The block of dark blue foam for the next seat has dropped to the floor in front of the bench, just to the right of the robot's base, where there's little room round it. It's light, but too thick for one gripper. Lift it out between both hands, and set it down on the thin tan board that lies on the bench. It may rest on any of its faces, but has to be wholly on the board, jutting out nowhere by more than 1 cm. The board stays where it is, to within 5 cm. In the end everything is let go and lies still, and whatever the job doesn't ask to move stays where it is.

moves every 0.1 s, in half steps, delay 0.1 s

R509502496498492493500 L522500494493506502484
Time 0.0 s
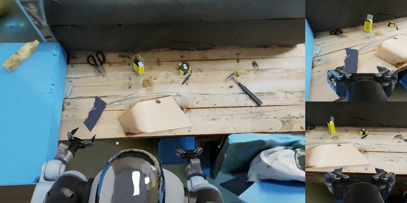C569 R548816316496559581600498506103e551742168 L414817328530557576593501462104e394739188

R519504491497484489500 L543500487484512504484
R530504488494478484500e588478506 L565494483482518505488
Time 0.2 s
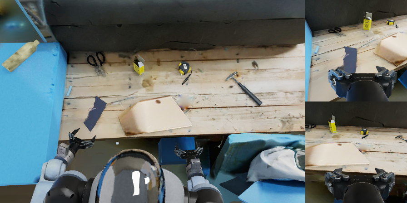C569 R550816315494560580599494512103e556741168 L417818326532562571591500459091e392738189

R533506486493474479500e595472510 L574494481480520505500
R525504490496480484500 L560494487487514503500
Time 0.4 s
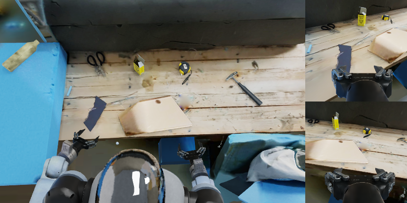C569 R553817314491562578597488521103e564739169 L424819323535569564589498454088e389737190

R526506489495480486500 L559490489489516503500
R529508485494476484500 L566498481482518505500
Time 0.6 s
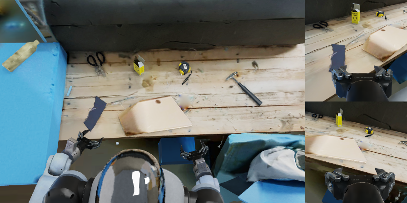C569 R554817313488563576595484528103e571737170 L429818322537572559586497450088e386738193

R530506490496480484500 L559492489487516503500
R526508489496480484500 L563490490491516504500e459500545
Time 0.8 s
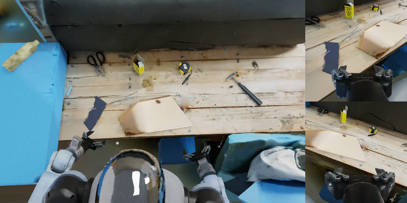C569 R558817313486565575591479535103e576734171 L435818320539575553583495445088e383738197

R529512485495476482500 L567496481486518505500e453502558
R528510487494482484500 L563494484489518503500
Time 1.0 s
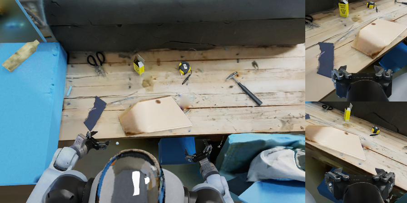C569 R560818311484567572586474543103e581732172 L441818318540579546580494440088e379738201

R526512489494480486500 L560494487491516504500
R527516487494476484500 L566496485489518503500
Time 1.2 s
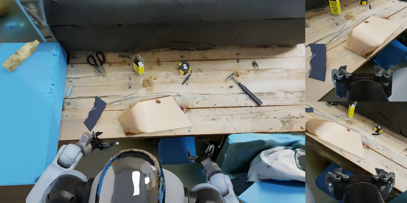C569 R562819310483570570582471549103e586730174 L446817317542581542578492438088e371736211

R530514490496480484500 L557498481490520506500
R524518488494480486500 L557500481493518504500e441460631
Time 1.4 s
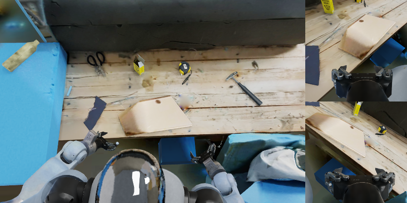C569 R565821309482572567576467556103e590727176 L452817315543583536574491433088e362731224

R526522489495476482500 L569498477491520504500
R525518492496480484500 L554498484493518504500
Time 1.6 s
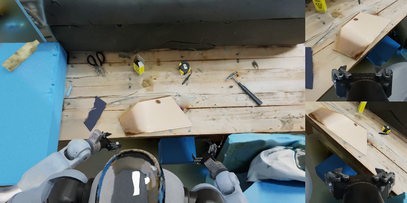C569 R567822308480574564569463563103e594725179 L458818313544585530570489429088e358728236

R521522491495480486500 L558496487495518503500
R523526492495476482500 L565498483495520505500
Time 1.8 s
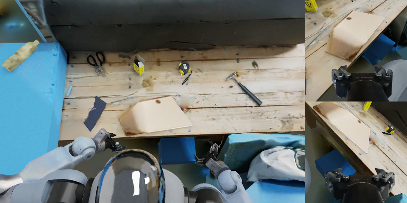C569 R569824308480576562562461568103e598724181 L464817311545586525566488426088e357727248

R521524493495482486500 L553496488497516503500e503488611
R514524495495480486500 L553496490499516504500
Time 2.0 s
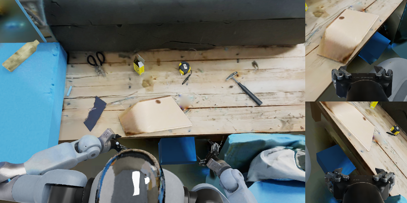C569 R571827307480578559555459573103e601722184 L470817309545587521562487422088e357726259

R514530494495476482500 L563502484497520503500
R513524497495480486500 L558500487498518501500
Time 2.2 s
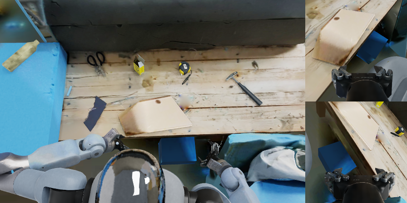C569 R572829306480580556546457578103e604721187 L476817307546587517557486419088e359727268

R509528496494480486500 L550508491499516504500
R511534497495476482500 L558516485499518504500
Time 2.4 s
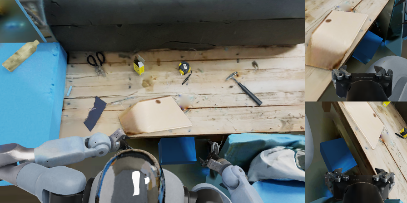C569 R573832306480582553538457582103e607721191 L481818306545588514553486416088e363728277

R508526500495480486500 L553512488499516502500
R507528498494480486500 L546522490499516502500
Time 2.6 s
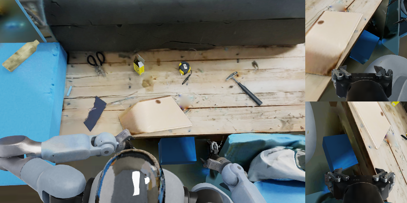C569 R574835306481584550529456585103e610721194 L487819304546588511548486413088e366729284

R506534500495476482500 L553532488502518501500
R506528502495482486500 L545528488500516500500
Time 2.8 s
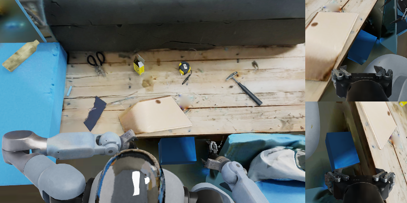C569 R574838306482586547519456588103e611721198 L492822303546588508542487410088e371731289

R504530501495480486500 L539536488499514502500e545506554
R504534501495476482500 L541548493504518501500e554508561
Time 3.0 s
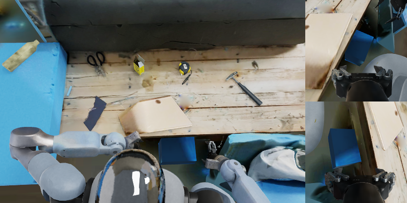C569 R575841306483588545511457589103e613723201 L496825302546588506538486409088e376733294

R502528501495480486500 L535542493504516501500
R501528502496486491500 L524550494504514501500
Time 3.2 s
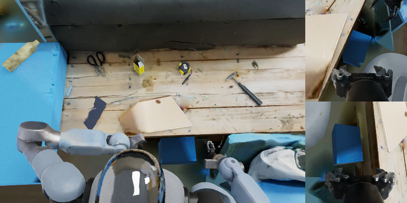C569 R575844306485589542501458591103e613724204 L501830301547588504532487406088e380734299

R503534503496486491500 L531558494504518499500e548506542
R501534502496488491500 L527562491504518501500e553500550
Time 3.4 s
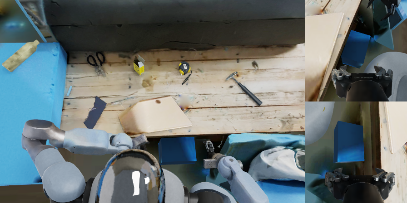C569 R575847306486591540495459591103e613726206 L504835299548588502526488404088e385735302

R501534502499494496500 L518564501508518500500
R501534502 L513568499509518498500
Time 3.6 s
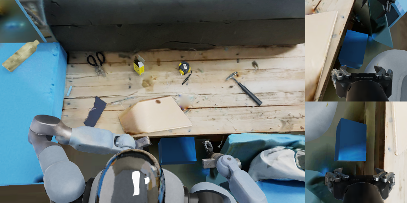C569 R575850306487591539492459591103e612729207 L507841300549587502520491402088e389736306

R502534499 L507566498506516500500
R502526501 L507554496504512499500e537504523
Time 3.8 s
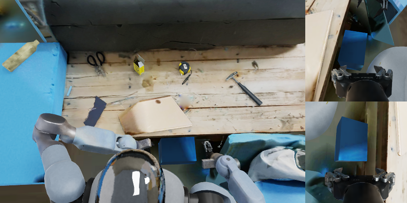C569 R576854306487591539492459591103e611731207 L508847300549587501514494401088e393737308

R499516502 L503532497502506501500e529494523
R499512502 L500526500504508501500
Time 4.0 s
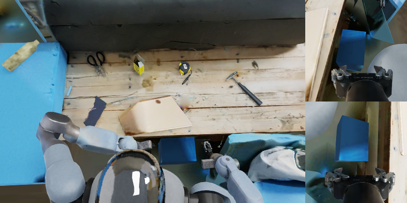C569 R576855306487591539492460591103e611732207 L509851298550587500511494401088e396737310

R499512502 L503524505504508499500
R500514500 L502526501504506499500
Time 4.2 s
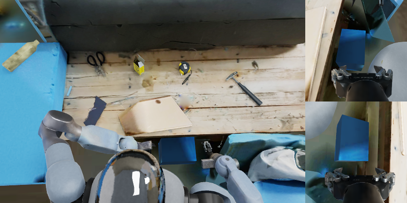C569 R576856307487591539492459591103e610733207 L509853299550587501508496400088e398737311

R500512500 L502522501504504499500
R498510499 L502520494502504499500
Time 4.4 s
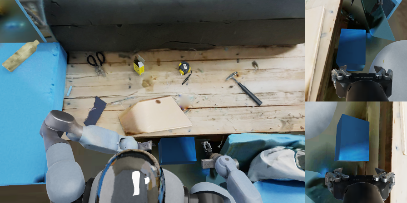C569 R576857307487591539492459591103e610734207 L509855299551586502507498400088e399738311

R498510499 L501518496500504500500
R498510501 L501518496500506500500e516500509
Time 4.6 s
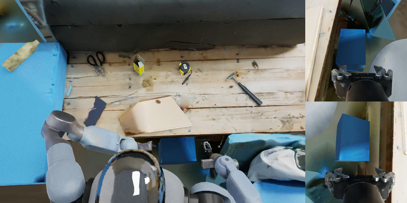C569 R576858307487591539492459591103e609734208 L509857299551586501505498400088e400738311

R500510500 L502516499e516500509
R498506499 L500514500502504501500
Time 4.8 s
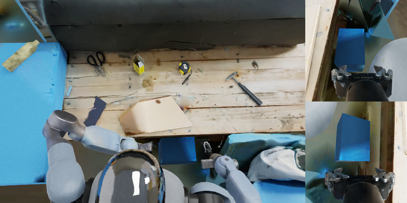C569 R576859307487591539492459591103e609735208 L510858299551586500504498400088e401739312

R498504499 L500506500
hold
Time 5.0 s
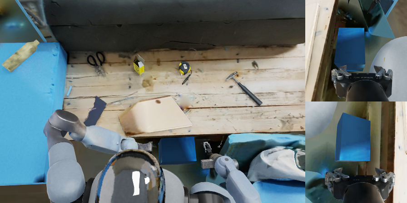C569 R576859307487591539492459591103e609735208 L510859299551586500503499400088e402739312

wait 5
R503526505 L503528503
R505552512499500498500 L506556508
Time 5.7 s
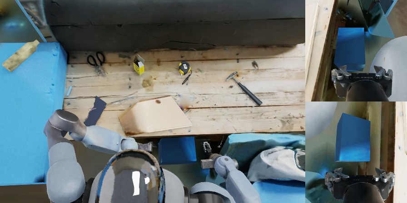C569 R576861307487591540491459591103e608737208 L511860299552586500502499400088e403740312

R509570513 L501574513
R508572515499502498500 L500578516
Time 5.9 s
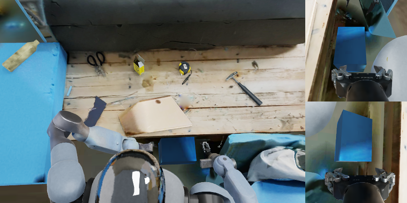C569 R576868309487591539491460591103e605742210 L512867300552586500502499400088e406742311

R513566512 L501570519
R509566513 L500568521e527538476
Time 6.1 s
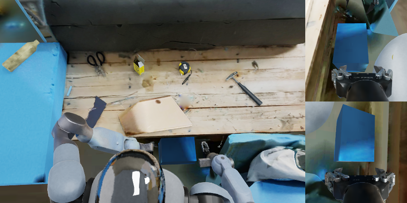C569 R576874310488591539491460591103e602747213 L512874302552586500502499400088e410746310

R510570515 L499570525e526540472
R507566512 L499564525
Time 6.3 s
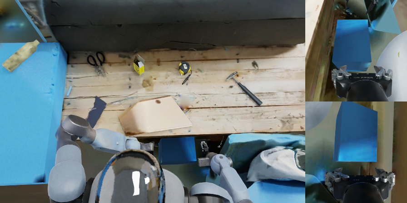C569 R577881312488591539491460591103e599751215 L513880304551586500501499400088e413749308

R507564512 L501566527
R504566516499500502500 L500570529
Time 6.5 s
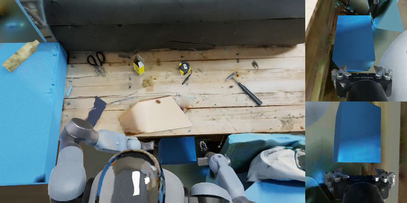C569 R577887313488591539491460591103e595755219 L513886306552586500502499400088e417753306

R502544509 L496548522
R504532501 L497536520e517524478
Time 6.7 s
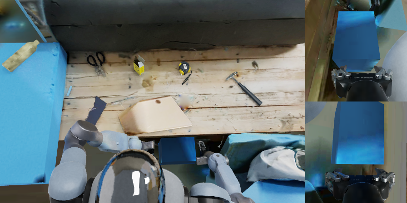C569 R577893315487591539492460591103e593758222 L513892308551586500502499400088e420755304

R495528505 L510534517e522528473
R481520503 L522522510
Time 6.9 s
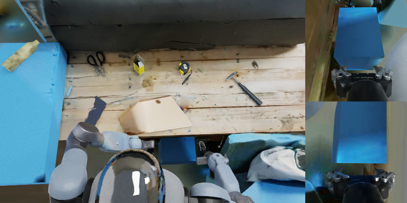C569 R576895315487591539492460591103e592760223 L514895310551586500501499400088e422757302

R482508499 L523508506
R480502499 L522496502
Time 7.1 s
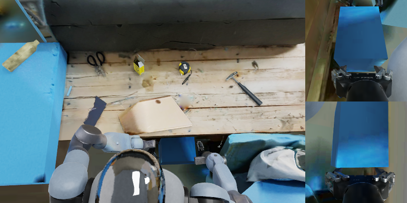C569 R574896315487591539492460591103e590761224 L517895311551586500502499400088e424759301

R476500497 L521494500
R473500493 L523490500
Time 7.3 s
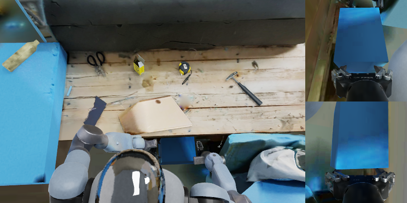C569 R574896316488591539492460591103e590761224 L518895311550586500502499400088e425759301

R468500489 L529484500
R473494486 L535476495e496506491
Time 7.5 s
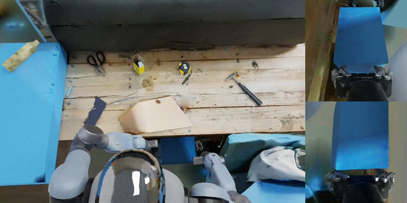C569 R574896315489591539492460591103e590761223 L518895311549587500502499400088e426759301

R478488483 L542470489e494506490
R491476479500498506500 L553458481500496492500
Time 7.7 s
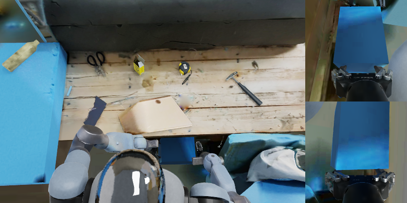C569 R574895314490592539492460591103e591760222 L518894310548588500502499400088e425759301

R496468478500498506500 L558452479500498492500
R501460473500496506500 L564444472498498491500
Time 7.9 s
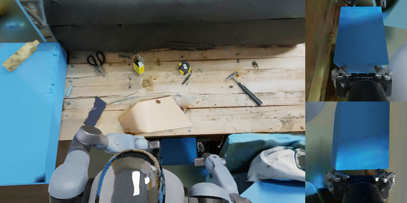C569 R577893312490592539492460591103e593757220 L521891308548588501503500400088e424759300

R505454474500496506500 L566438473500500494500
R506454472501496504500 L568436473500500494500
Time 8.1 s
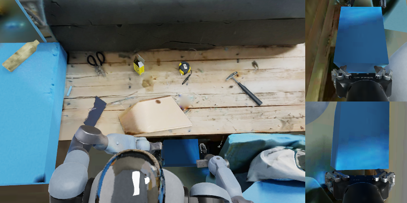C569 R580888309489592539492460591103e596754217 L525888305548588501503500400088e424759301

R503456474 L565438474500500492500e498506491
R488474482 L550456485500500492500e497508489
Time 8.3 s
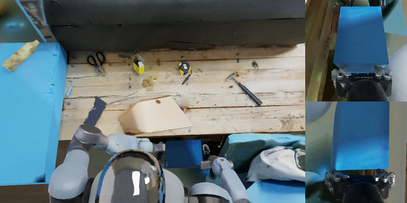C569 R583884307490591539491460591103e599750214 L528883303548588501502500400088e423759301

R477490494500498506500 L537472494498498491500
R468496497500498506500 L527482499500498494500
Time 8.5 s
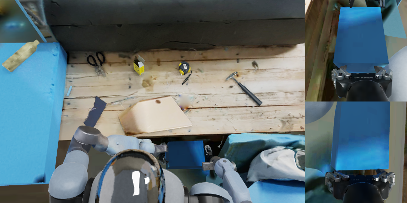C569 R585883306490592539491460591103e600749213 L529882302548588501503500400088e423759300

R468496497500498506500 L529482500500498494500
R468496497500498506500 L529482500500498494500
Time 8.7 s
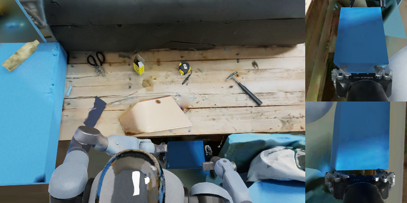C569 R584883306490592539491460591103e600749213 L529882302548588501503500400088e423759300

R469496500500498506500 L529482500500500494500
R469496500500498506500 L529482500500500494500
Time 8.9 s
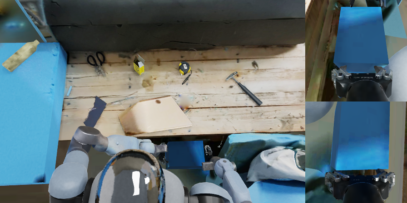C569 R584883306490592539491460591103e601748213 L529882302548588501503500400088e422759300

R469498498500498506500 L529482500500500492500
R469468500500498506500 L529454500500500492500
R469442500500498506500 L529426500500500494500
R470416504502498507500 L533400501500500494500
